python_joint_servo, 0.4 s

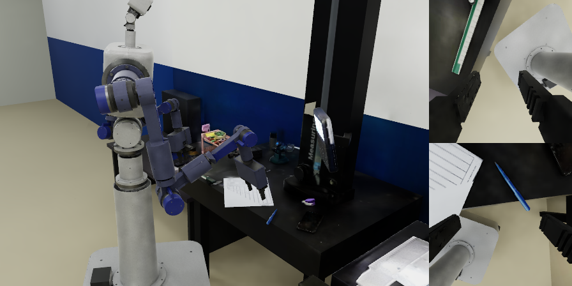R joints -75 92 78 -110 3 102 -7, 469 -201 121, 28 11 -95, 35 -94 0, 82. L joints 94 99 -50 -122 15 110 3, 208 237 102, 12 -8 -99, -57 -82 0, 38. Base. Camera 82 -1562 845, 15 93 -34, 99 -16 0
right.servo_j([-1.316, 1.597, 1.363, -1.922, 0.053, 1.772, -0.127])
right.gripper.move(0.082)
left.servo_j([1.643, 1.732, -0.880, -2.125, 0.257, 1.928, 0.059])
left.gripper.move(0.038)
base.move(0.000, 0.000, 0.000)

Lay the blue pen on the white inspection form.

base.move(0.002, -0.007, 0.040)
